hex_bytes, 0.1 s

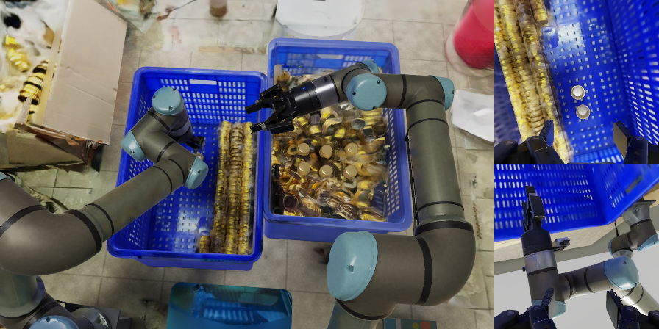R 12 941 449, -93 28 -25, 18 -26 -95, 59. L -197 1218 485, 0 100 1, -96 0 29, 68. Camera 1550, 0 94 33, 100 0 0

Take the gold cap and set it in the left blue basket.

done
